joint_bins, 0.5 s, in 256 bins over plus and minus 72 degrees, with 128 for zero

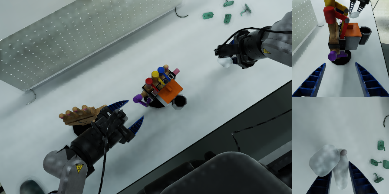R joints -5 -86 27 -102 103 -45 40, 328 -437 97, 28 9 -96, 90 -38 22, 35. L joints -15 39 -30 -112 -104 -48 -41, 324 -24 163, 20 -85 -48, -97 -23 1, 67. Camera 189 9 1055, 17 -10 -98, -53 -85 0

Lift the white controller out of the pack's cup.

114 149 143 147 166 121 132 71 127 127 127 128 125 128 125 168
